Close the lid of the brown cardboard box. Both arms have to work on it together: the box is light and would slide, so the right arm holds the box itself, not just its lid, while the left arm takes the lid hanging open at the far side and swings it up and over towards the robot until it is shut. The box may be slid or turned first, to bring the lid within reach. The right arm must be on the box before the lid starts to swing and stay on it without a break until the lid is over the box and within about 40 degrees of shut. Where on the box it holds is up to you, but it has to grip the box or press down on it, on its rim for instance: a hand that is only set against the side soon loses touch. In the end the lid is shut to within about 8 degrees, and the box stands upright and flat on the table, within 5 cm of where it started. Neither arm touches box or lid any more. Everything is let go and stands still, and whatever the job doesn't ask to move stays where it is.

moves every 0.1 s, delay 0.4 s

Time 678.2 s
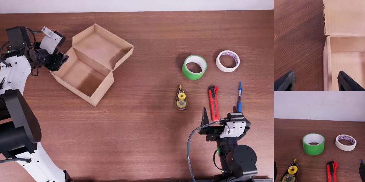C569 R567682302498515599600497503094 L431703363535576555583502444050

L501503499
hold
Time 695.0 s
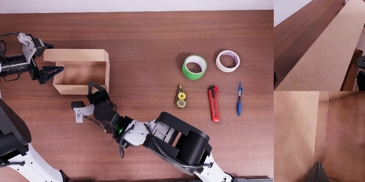C569 R460699332453516587493401515000 L437678344578545542549496413093

R505510500498502498500 L500502481500500506500
R505510500498502498500 L500499483501500506500
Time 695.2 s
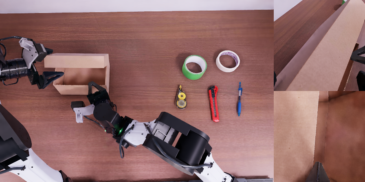C569 R460699332453516587493401515000 L436679341576549542549499413093

R505509500499502498500 L500497485501500505500
R505509500499502498500 L500497485501499505500
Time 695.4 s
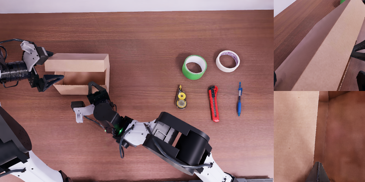C569 R460699332453516587493401515000 L436681339575551541548500412093

R505509500498502498500 L500498485501499504500
R505510500498502497500 L500498485501499504500
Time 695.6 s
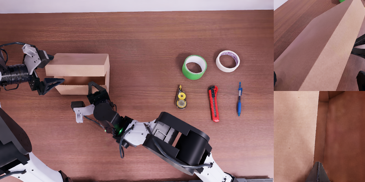C569 R460699332453516587493401515000 L437682337574554540548499412093

R505509500499502498500 L500496489502499503500
R505509500499502498500 L500495491503499503500
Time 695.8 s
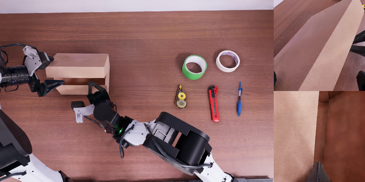C569 R460699332453516587493401515000 L437683335574555539547499412093

R505509500498502498500 L500494493503500503500
R505510500498502497500 L500493494503500502500
